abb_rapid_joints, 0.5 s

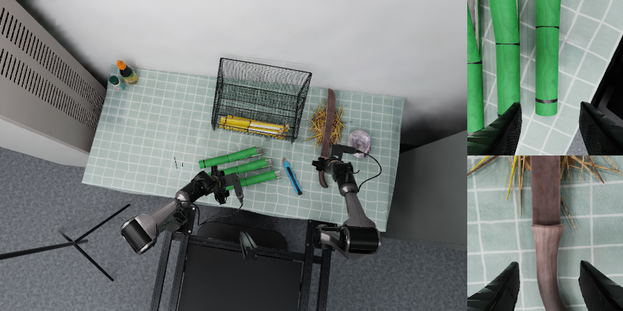R joints 4 83 -40 -5 35 13, 280 -284 73, 26 -3 -97, -8 -100 1, 49. L joints -42 69 -39 -12 51 34, 142 123 122, 9 -24 -97, -94 -35 0, 47. Camera 40 73 1308, 19 2 -98, 11 -99 0
T_ROB_R: MoveAbsJ [3.6,83.0,-40.3,-5.2,35.5,12.6], vmax, fine, tool0;
T_ROB_R: g_MoveTo 49.3;
T_ROB_L: MoveAbsJ [-41.5,68.7,-39.0,-11.9,51.2,33.5], vmax, fine, tool0;
T_ROB_L: g_MoveTo 47.3;

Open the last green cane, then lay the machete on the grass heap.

T_ROB_R: MoveAbsJ [3.6,78.5,-43.9,-4.4,41.6,11.4], vmax, fine, tool0;
T_ROB_R: g_MoveTo 50.1;
T_ROB_L: g_MoveTo 48.0;
